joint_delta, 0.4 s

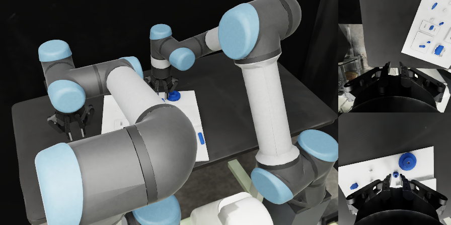R joints -169 -61 101 -129 -90 42, 572 -5 52, 0 0 -100, -52 -85 0, 27. L joints -182 -109 126 -107 -90 -2, 342 371 209, -1 0 -100, 0 -100 0, 27. Camera -441 413 974, 67 -30 -68, -41 -91 0

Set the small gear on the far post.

R500504504493500500501 L500500500500500500501
